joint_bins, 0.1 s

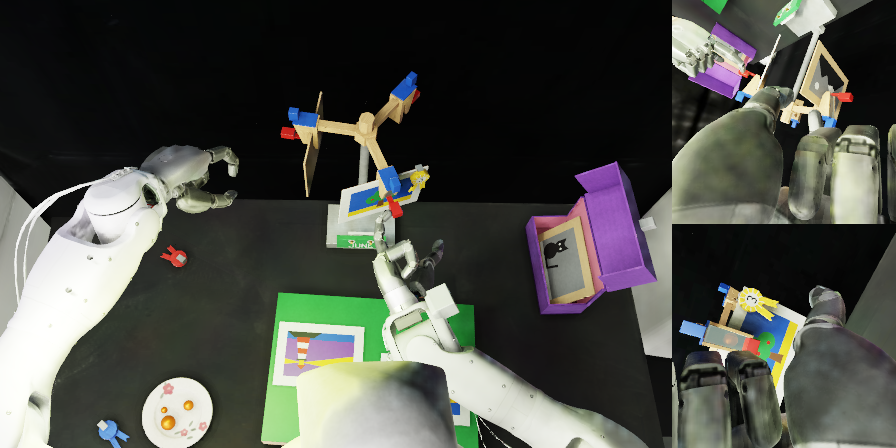R joints 42 -31 29 105 109 32 11, 534 -87 248, 87 -47 12, -43 -86 -26, 93, tips -62 -45 199, -60 -152 199, -22 -77 99, -1 -79 92, 17 -86 81. L joints 112 -65 -12 87 -72 18 0, 566 236 341, 16 -51 -84, 99 8 14, 27, tips -45 80 195, -44 115 196, -20 76 100, 0 78 94, 19 84 83. Camera 49 44 1232, 45 1 -90, 2 -100 -1

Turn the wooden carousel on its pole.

128 126 129 127 129 126 124 255 128 128 128 128 128 128 128 128 128 128 128 128 128 128 128 128 128 128 128 128 128 128 76 128 128 128 128 128 128 128 128 128 128 128 128 128 128 128
